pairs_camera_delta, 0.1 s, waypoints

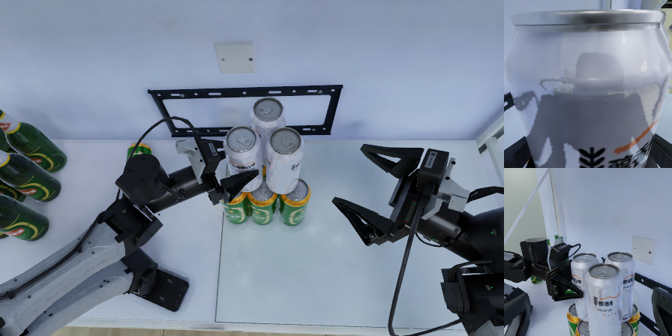R 152 13 463, -85 -49 19, 52 -76 39, 98. L -15 -16 612, 91 -38 17, 42 80 -44, 66. Camera 787, -5 -47 -88

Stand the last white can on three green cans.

R: position x=+0 y=+0 z=+0 rotation rx=+0.6 ry=-0.4 rz=-0.3 grip=+1 | L: position x=-1 y=-7 z=-22 rotation rx=+4.6 ry=+3.5 rz=-1.4 grip=+32
